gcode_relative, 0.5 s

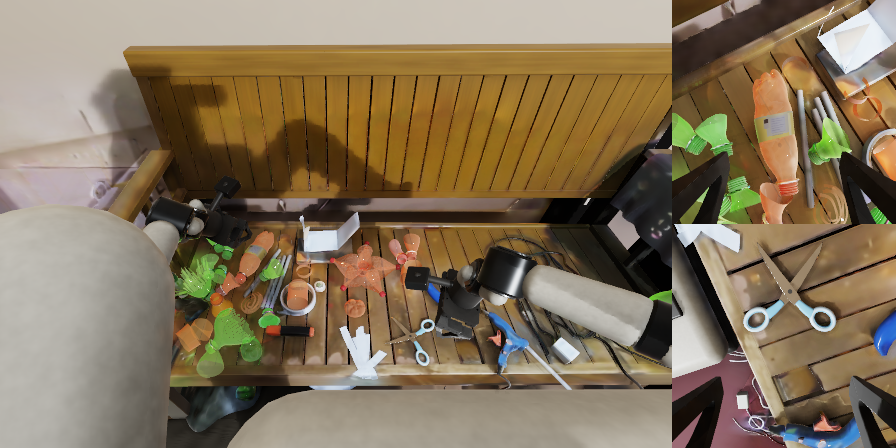R 404 -159 144, 5 14 -99, 95 -33 0, 80. L 616 306 181, 54 -31 -78, -50 -87 0, 71. Base. Camera 65 61 769, 70 0 -72, 0 -100 0

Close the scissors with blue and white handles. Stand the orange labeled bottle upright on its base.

T1 G91 G1 X1.2 Y0.8 Z-33.7 A0.0 B-0.1 C0.0 S80.2
T2 G91 G1 X-1.1 Y0.7 Z-36.6 A0.3 B0.2 C0.0 S72.0
